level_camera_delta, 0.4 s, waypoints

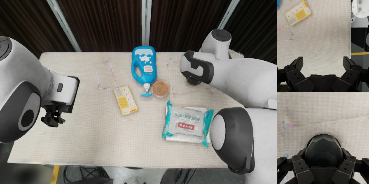R 294 859 438, 0 100 0, -100 0 -8, 68. L -240 571 181, 0 100 3, -13 3 -99, 85. Camera 897, 0 93 38, 100 0 0

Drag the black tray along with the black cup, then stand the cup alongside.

R552497500500501501460
